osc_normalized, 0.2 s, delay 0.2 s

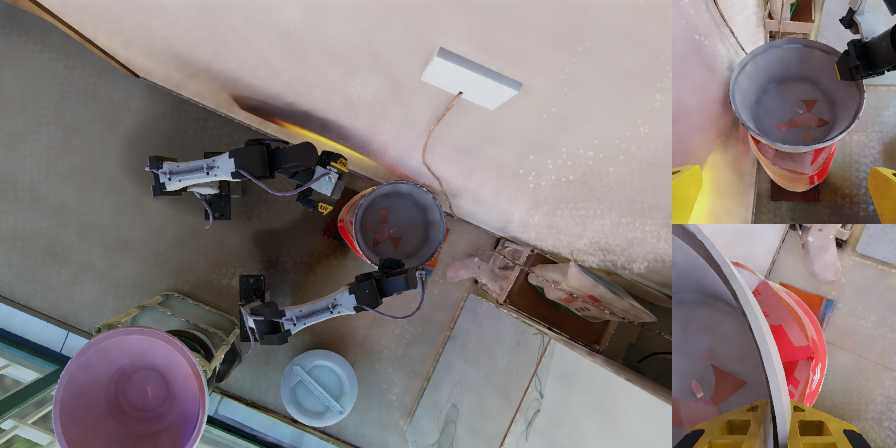R 462 -180 475, 49 5 -87, -25 -95 -19, 6. L 343 79 666, 63 -51 -59, -62 -78 1, 93. Camera 313 13 1997, 0 -2 -100, 96 -27 1

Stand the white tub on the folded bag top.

[0.001, 0.002, -0.035, 0.000, 0.000, 0.000, 1.00, 0.000, 0.000, 0.000, 0.000, 0.000, 0.000, -0.99]
